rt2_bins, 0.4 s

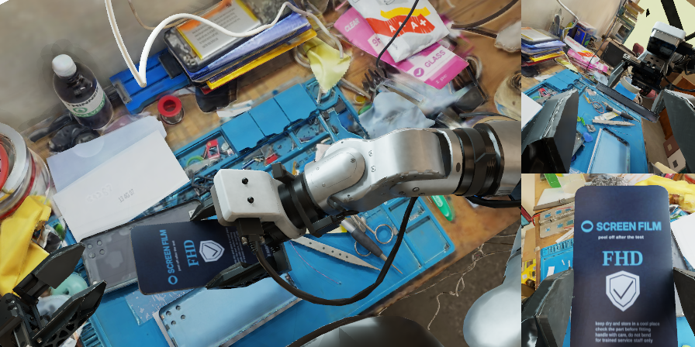R 222 17 131, 15 87 -46, 95 -26 -18, 71. L 257 130 166, 22 -97 9, -82 -14 55, 61. Camera 104 23 697, 27 -16 -95, -51 -86 0

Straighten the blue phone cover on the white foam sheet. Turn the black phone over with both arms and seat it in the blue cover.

0 122 139 87 66 119 175 95 134 152 110 213 103 120 107
